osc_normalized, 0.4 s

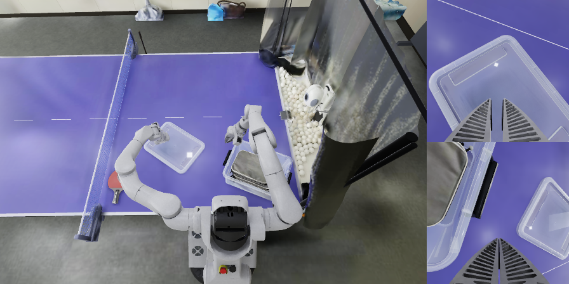R 572 -20 183, 6 38 -92, 5 92 38, 0. L 619 411 116, 35 1 -94, 35 -93 12, 19. Camera -145 45 1517, 47 1 -88, 0 -100 -2

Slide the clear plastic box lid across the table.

[-0.061, 0.158, -0.164, 0.034, 0.107, -0.226, 1.00, 0.098, 0.278, -0.092, 0.032, -0.113, 0.144, 0.77]
